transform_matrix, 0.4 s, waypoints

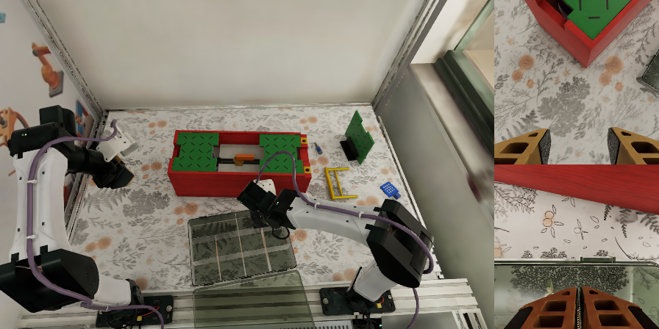R 245 -62 57, 40 5 -91, 13 -99 0, 2. L 300 306 248, 32 -38 -87, -77 -64 0, 41. Camera -102 16 879, 54 -3 -84, -5 -100 1
right matrix: 0.905 0.128 0.405 0.245 0.117 -0.992 0.053 -0.062 0.408 0.000 -0.913 0.057; gripper: 0.002
left matrix: 0.558 -0.768 0.315 0.300 -0.668 -0.641 -0.379 0.306 0.493 0.000 -0.870 0.248; gripper: 0.041

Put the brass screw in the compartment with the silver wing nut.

right matrix: 0.912 0.128 0.389 0.246 0.125 -0.992 0.034 -0.062 0.390 0.018 -0.921 0.047; gripper: 0.000
left gripper: 0.040
